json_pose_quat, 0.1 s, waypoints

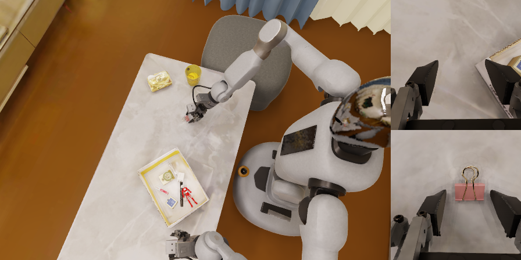R 540 -163 10, 48 30 -82, 54 -84 0, 53. L 410 462 223, 47 18 -87, 34 -94 -1, 58. Camera 361 324 1360, 8 -30 -95, -96 -29 1
{"right": {"position": [0.540, -0.163, 0.010], "rotation": [0.082, -0.917, -0.267, -0.286], "gripper": 0.053}, "left": {"position": [0.410, 0.462, 0.223], "rotation": [0.049, -0.952, -0.166, -0.254], "gripper": 0.058}}

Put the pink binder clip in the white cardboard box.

{"right": {"position": [0.542, -0.160, 0.012], "rotation": [0.084, -0.914, -0.270, -0.291], "gripper": 0.000}, "left": {"position": [0.411, 0.462, 0.223], "rotation": [0.050, -0.952, -0.166, -0.253], "gripper": 0.059}}
